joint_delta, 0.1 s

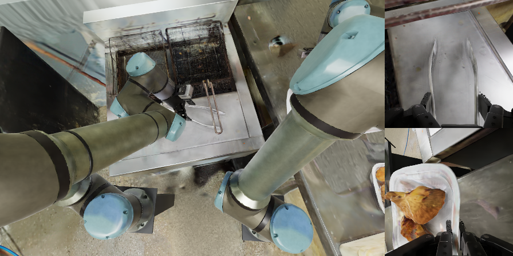R joints 62 -62 86 -81 -106 70, 468 -422 109, -59 1 -81, 81 -4 -59, 11. L joints 61 -82 135 -154 -115 246, 391 47 59, -6 -46 -89, -99 13 0, 68. Camera 75 0 759, 33 5 -94, 5 -100 -3

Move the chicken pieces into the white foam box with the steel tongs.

R498530536421455437499 L511550513442492511499
